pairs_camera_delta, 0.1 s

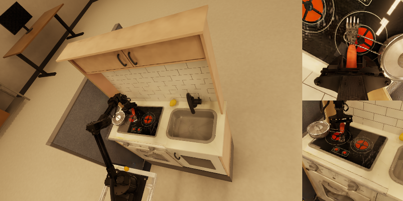R -117 64 1068, 43 54 72, -87 45 18, 45. Camera 844, -43 -53 -73

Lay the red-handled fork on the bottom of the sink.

position x=+1 y=+0 z=+2 rotation rx=+0.3 ry=-0.2 rz=+0.0 grip=-28
